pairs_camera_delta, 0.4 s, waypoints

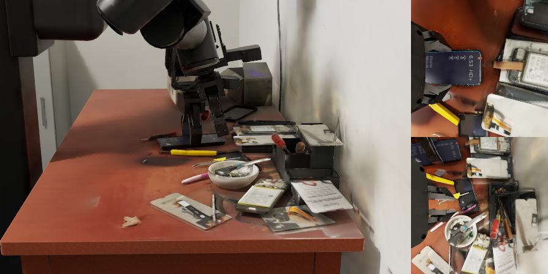R 35 -21 1284, 26 92 30, 5 30 -95, 23. L -37 5 1493, 0 95 30, 28 29 -92, 75. Camera 460, 0 -96 -30

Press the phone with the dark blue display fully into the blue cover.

R: position x=+0 y=+0 z=+0 rotation rx=-0.1 ry=+0.0 rz=+0.0 grip=-1 | L: position x=-1 y=-14 z=-4 rotation rx=-0.1 ry=+0.1 rz=+0.1 grip=-27
